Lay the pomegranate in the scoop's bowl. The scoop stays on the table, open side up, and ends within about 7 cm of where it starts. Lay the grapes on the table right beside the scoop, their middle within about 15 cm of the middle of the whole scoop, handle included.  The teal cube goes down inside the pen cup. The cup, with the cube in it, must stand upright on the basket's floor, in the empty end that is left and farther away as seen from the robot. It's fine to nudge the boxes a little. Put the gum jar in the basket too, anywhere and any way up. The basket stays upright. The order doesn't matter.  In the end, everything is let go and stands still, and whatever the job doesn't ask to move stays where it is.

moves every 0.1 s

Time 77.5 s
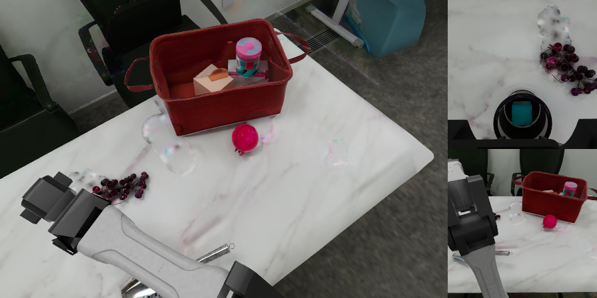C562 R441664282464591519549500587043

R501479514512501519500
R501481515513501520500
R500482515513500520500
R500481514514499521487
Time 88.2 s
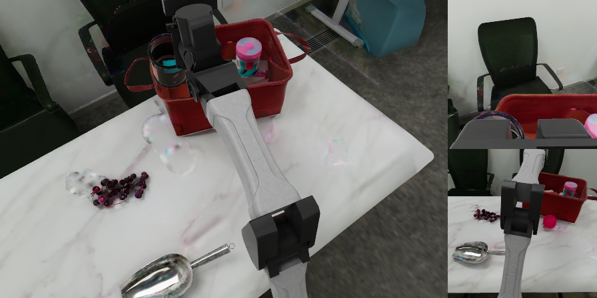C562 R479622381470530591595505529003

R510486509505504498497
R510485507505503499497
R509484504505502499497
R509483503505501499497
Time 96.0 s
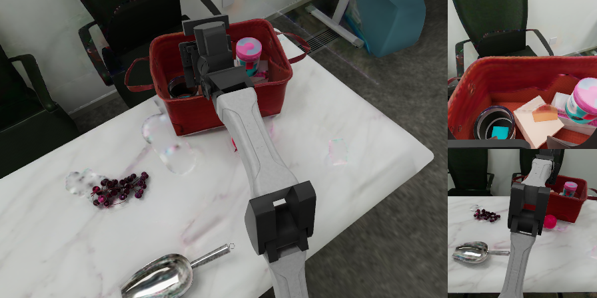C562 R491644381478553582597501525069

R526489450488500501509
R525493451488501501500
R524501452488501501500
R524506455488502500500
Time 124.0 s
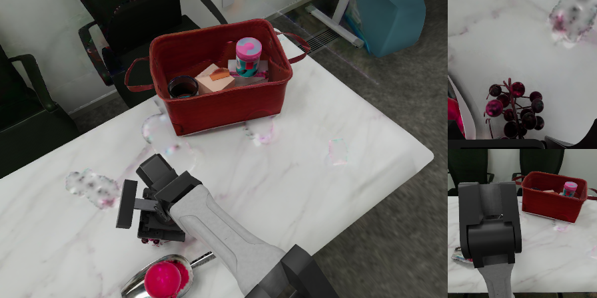C562 R471681292457590499500501600055

R502495499501500505490
R501495500501500505490
R499494502501500505490
R497493503500500505490
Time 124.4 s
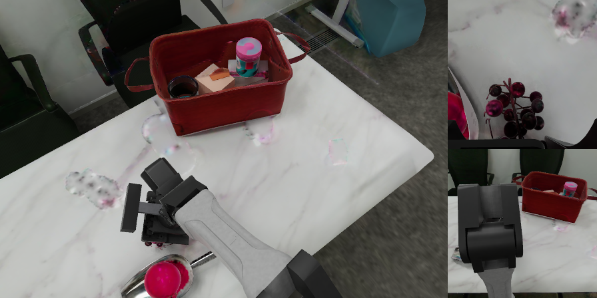C562 R473682291457590500500500600055

R495493504500500505490
R495493503500500504490
R495493503500500504490
R496493503500500504490
R496493503500500504490
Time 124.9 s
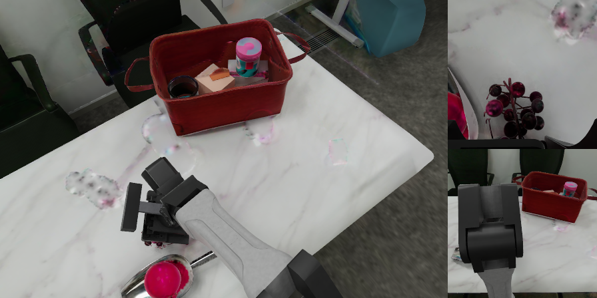C562 R473681291456590500500501600055

R496493503500500504490
R496494502
R496496502
R497497502
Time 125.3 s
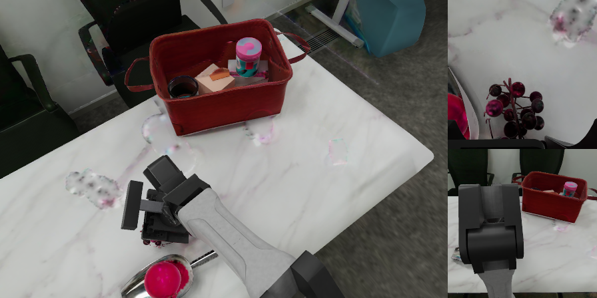C562 R472681291454589499500501600055

R498497502
R499498502
R499498502
R499498502
R499498502
R499498502
hold
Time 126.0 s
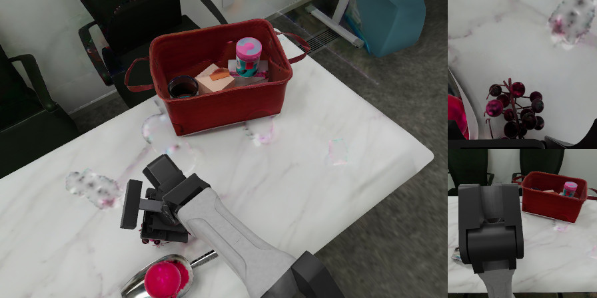C562 R472680292453588499500501600055

hold
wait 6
R501509500
R501515500
R501519499
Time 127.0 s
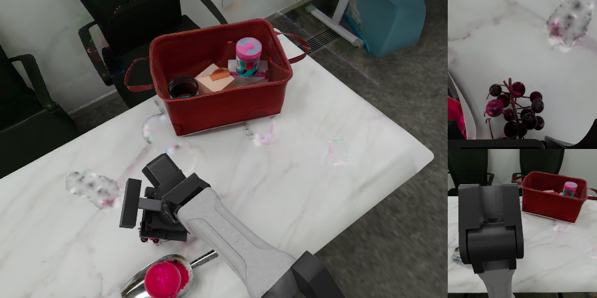C562 R471679293452588501500499600055

R503524497
R505528494498500497490
R506528494497500497490
R506528494497500496490
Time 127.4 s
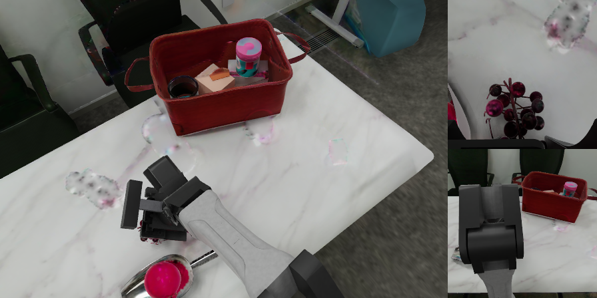C562 R470681294450587503500497600055

R506528494497500496490
R506530493496500496490
R507532492495500495490
R508530491495500495490
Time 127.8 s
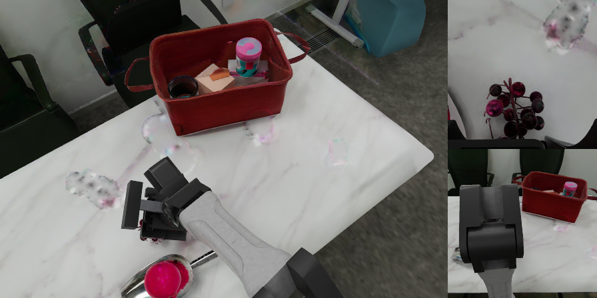C562 R470683294449586504500496600055

R508528491495500495490
R508525491495500495490
R508524491495500495490
R508524491495500495490
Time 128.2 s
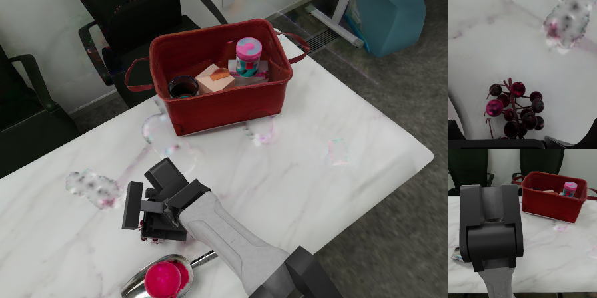C562 R470684294450586503500496600055

R508524491495500495490
R508521491495500495490
R506513494497500497490
R502504498
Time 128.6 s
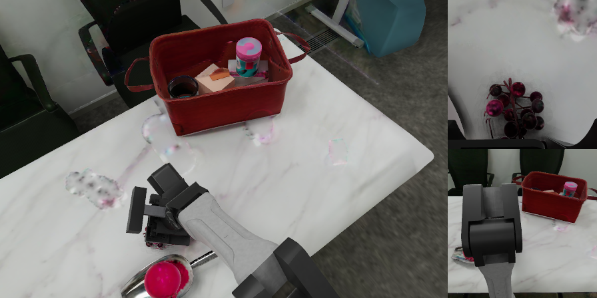C562 R472690292453588499500501600055

hold
R500498501
R500498501
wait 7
R500498500501500500518
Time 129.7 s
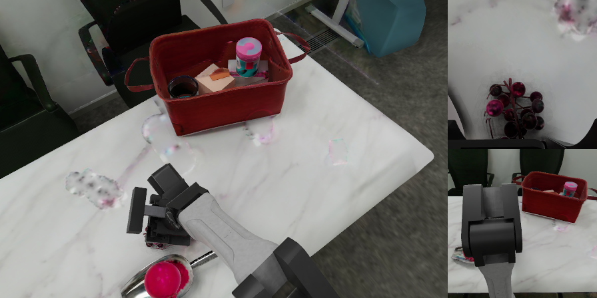C562 R472690292453588499500501600055

R500498500501500500518
R500498501501500500517
R500498501
R500498500
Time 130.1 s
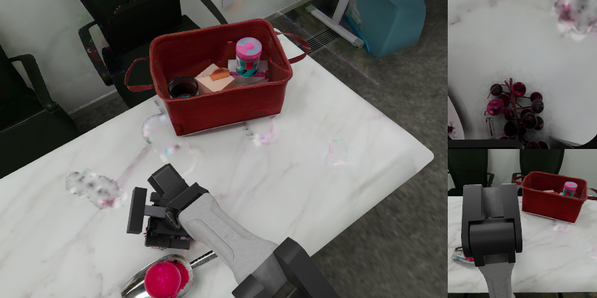C562 R472690292453588499500500600070

hold
hold
hold
R498488502502500502500
R497479503505500504500
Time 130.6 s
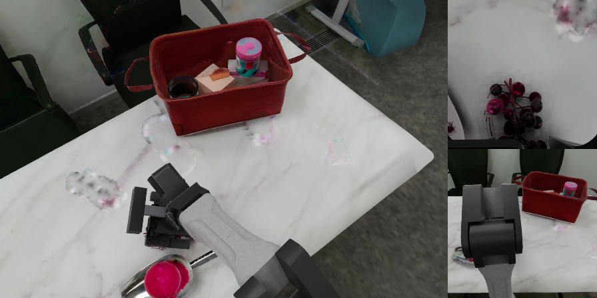C562 R472689292453588501500499600070

R496468504508500507500
R496461505509500508500
R499459503510500508500
R500461500509500508500
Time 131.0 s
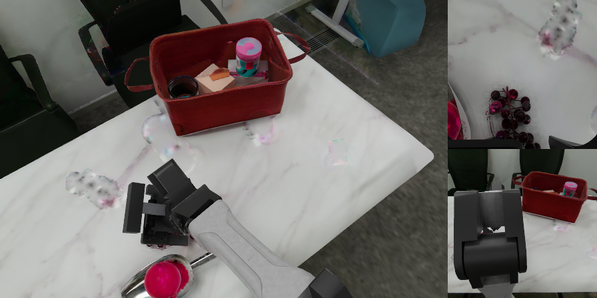C562 R470676294444582511500488599070

R504465496509500507500
R506469494508500507500
R506475493506500506500
R506479494505500505500
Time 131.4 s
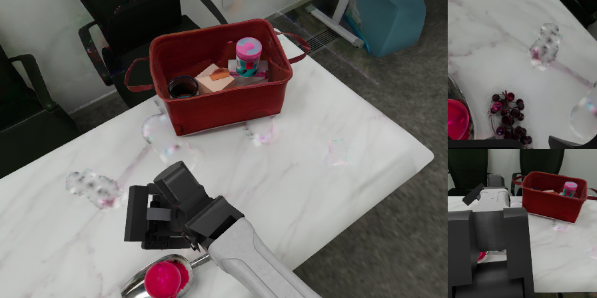C562 R472664292437576519502477597070

R505483495504500504500
R504487495503500503500
R503494497
R502500498
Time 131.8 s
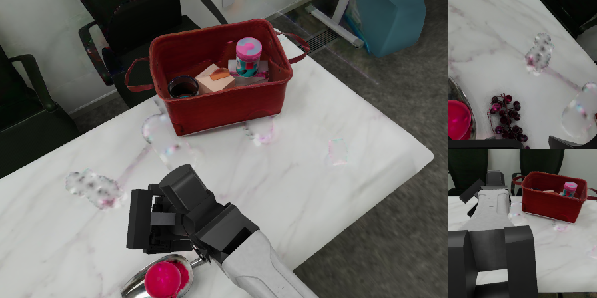C562 R473658291434572523503473596070

R501505499
R501506499
R501505499
R501505499
R501505499
R500504500
R500504500
R500504500
R500504500
R500503500
R500503500
R500503500
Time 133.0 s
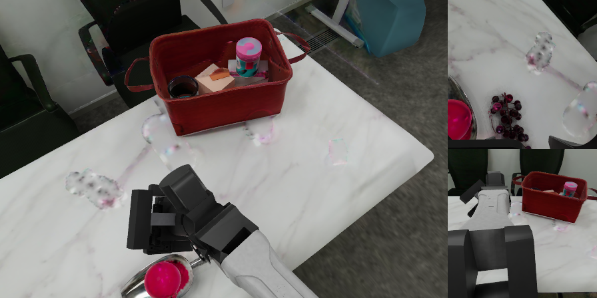C562 R473659291435572522503473596070

hold
hold
hold
hold
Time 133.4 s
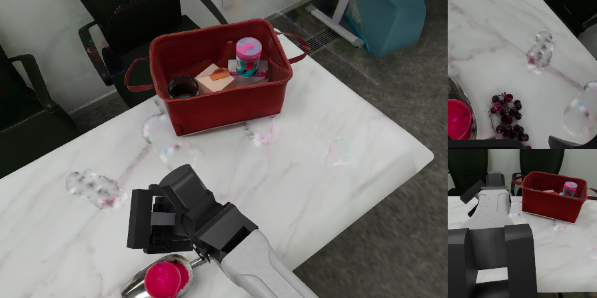C562 R473659291435573522503474596070

hold
hold
hold
hold
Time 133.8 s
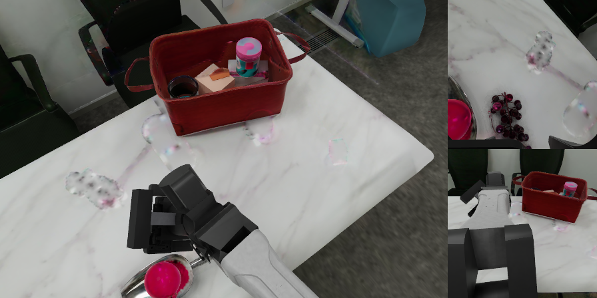C562 R473659291435573522503474596070

hold
hold
hold
hold
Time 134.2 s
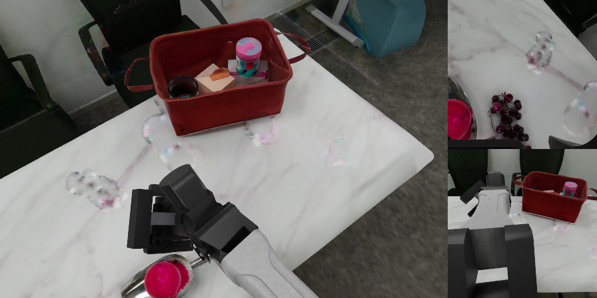C562 R473659291435573522503474596070

done
